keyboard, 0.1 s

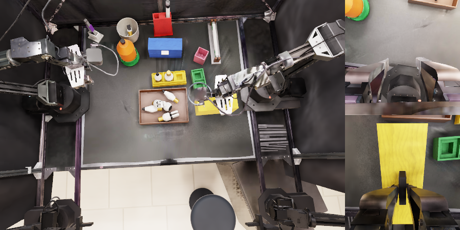R 192 845 221, -2 100 -1, -9 0 100, 10. L -320 766 303, 14 99 3, 21 0 -98, 42. Camera 1020, 0 98 19, 100 0 0

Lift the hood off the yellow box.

R> d6 f9 s5 x10
